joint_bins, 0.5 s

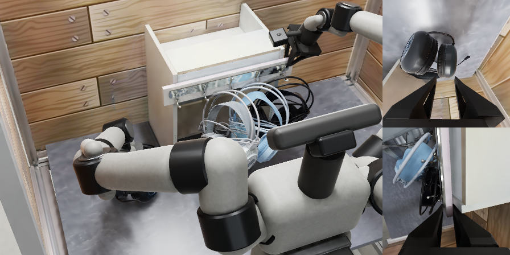R joints 38 136 61 -100 53 12 -62, 541 -269 374, 25 26 -93, 97 -5 24, 19. L joints -56 40 -71 -74 -85 -36 -29, 516 243 136, 37 10 -92, 6 99 13, 39. Camera -433 366 1235, 67 -23 -71, -33 -94 0

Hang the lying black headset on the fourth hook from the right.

128 128 128 128 128 128 128 25 130 124 130 133 124 128 129 199
